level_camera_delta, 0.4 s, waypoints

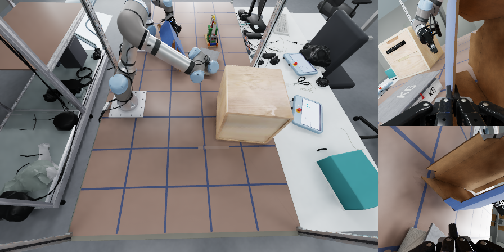R 41 843 1029, -39 53 75, -24 -85 47, 0. L -92 845 1384, 26 7 -96, -88 44 -21, 4. Camera 993, 2 87 49, 100 -2 0

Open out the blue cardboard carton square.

R500500500 L498507499502500492496
